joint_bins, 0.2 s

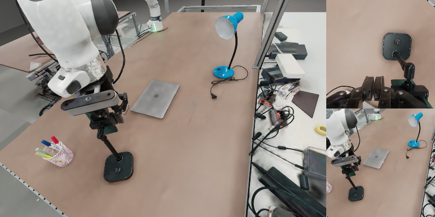R joints -10 14 -26 -104 7 117 16, 343 518 257, -1 1 -100, 60 -80 -1, 0. Camera 540 836 639, -57 -36 -74, -41 90 -12

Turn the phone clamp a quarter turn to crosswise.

132 115 128 111 121 134 134 0
